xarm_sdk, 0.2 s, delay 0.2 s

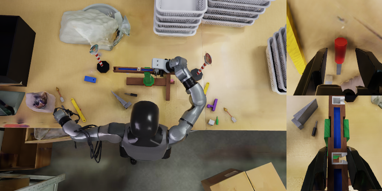R 331 -9 234, -3 66 -75, 100 4 0, 24. L 80 477 13, 15 15 -98, -66 75 2, 40. Camera -48 9 1340, 21 2 -98, 10 -100 0
right.set_servo_cartesian([331.0, -9.4, 233.9, -179.9, -41.7, 92.1])
right.set_gripper_position(250)
left.set_servo_cartesian([79.6, 476.6, 13.5, 179.1, 12.5, -138.9])
left.set_gripper_position(415)

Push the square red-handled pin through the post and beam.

right.set_gripper_position(0)
left.set_servo_cartesian([79.5, 475.5, 12.2, 179.5, 12.7, -138.4])
left.set_gripper_position(0)
